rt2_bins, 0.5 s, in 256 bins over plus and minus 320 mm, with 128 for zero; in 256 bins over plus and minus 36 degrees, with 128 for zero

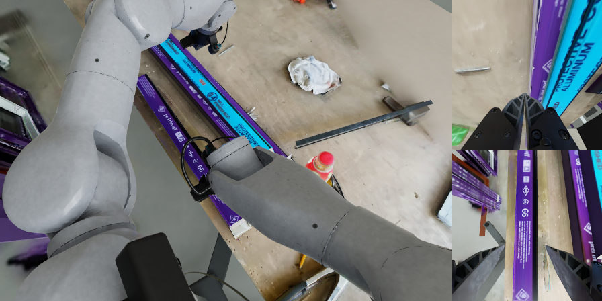R 210 235 65, -2 34 -94, 100 7 0, 70. L 382 690 64, -6 43 -90, -99 -14 0, 0. Camera 103 -13 735, 23 42 -88, 87 -49 0

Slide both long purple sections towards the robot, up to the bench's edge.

0 128 128 113 128 128 128 36 128 128 114 128 128 128 255
